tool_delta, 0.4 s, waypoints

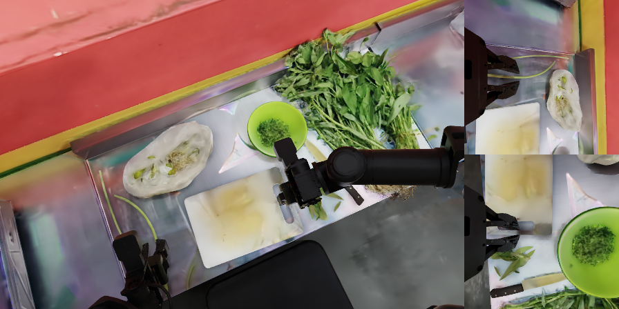R 176 953 137, 3 100 0, 94 -3 34, 15. L -209 902 3, -16 88 45, 94 0 34, 23. Camera 970, 1 96 27, 100 -1 0

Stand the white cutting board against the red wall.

R501492451483501500485 L500500500500500500501
